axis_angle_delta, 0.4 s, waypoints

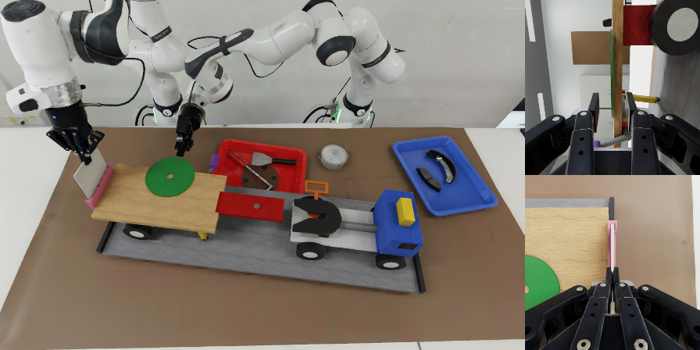R 538 -483 301, 20 -5 -98, -16 -99 2, 3. L 408 -288 182, 99 -15 -1, -1 0 -100, 30. Camera 1029 -78 907, -58 5 -81, 4 100 3

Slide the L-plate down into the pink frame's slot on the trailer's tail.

right position: 0.6 0.0 -1.6; rotation: 0.99 0.12 0.04 1.0; gripper: 0.0
left position: 0.0 0.0 0.0; gripper: 3.0
